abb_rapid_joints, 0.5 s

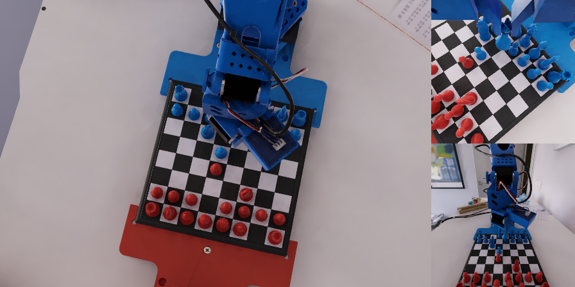R joints 1 -8 47 52 -35, 156 -4 61, -1 0 -100, -76 65 1, 6. Camera 329 11 701, -23 -5 -97, -20 98 0
MoveAbsJ [0.6,-7.8,46.7,51.9,-35.5], vmax, fine, tool0;
g_MoveTo 6.0;

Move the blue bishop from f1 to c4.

MoveAbsJ [-6.8,7.6,36.9,45.6,-42.9], vmax, fine, tool0;
g_MoveTo 2.0;
